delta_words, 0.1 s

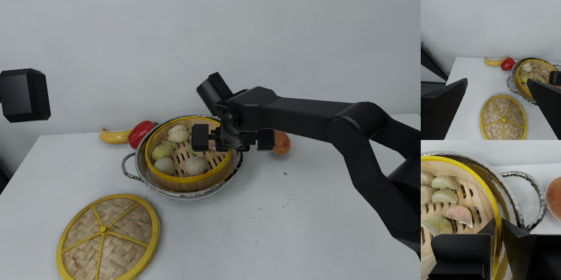R 15 479 463, -6 85 53, 100 7 0, 5. L -314 214 312, -6 65 76, 100 1 7, 86. Camera 549, -5 70 71, 100 8 0

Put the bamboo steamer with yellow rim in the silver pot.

R right 1 down 4 tipaway 0 close 5 L right 0
